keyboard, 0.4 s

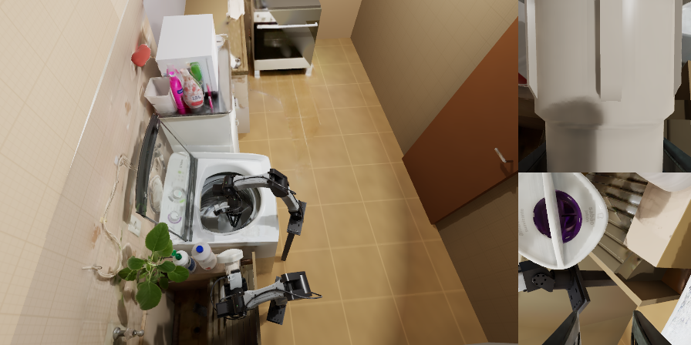R -131 1278 475, 2 52 -85, -38 80 48, 34. L -123 1344 222, -25 64 73, 96 8 25, 55. Camera 1939, 0 85 52, 100 0 0

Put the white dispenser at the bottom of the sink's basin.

R> a6 f3 s3 e1 j5 z7 L> a9 f2 s48 k4 q7 l3 x16
